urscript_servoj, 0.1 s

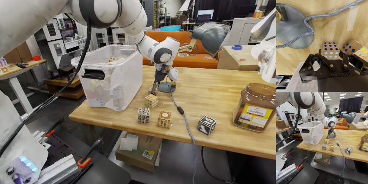R joints -18 60 9 -75 10 125 -129, 688 -82 31, -9 29 -95, -95 -32 -1, 73. Camera -1 -468 486, 70 52 -49, 57 -82 -5
servoj([-0.3113, 1.0484, 0.1541, -1.3035, 0.1747, 2.1758, -2.2551])
rq_move(42)

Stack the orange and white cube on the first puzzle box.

rq_move(53)
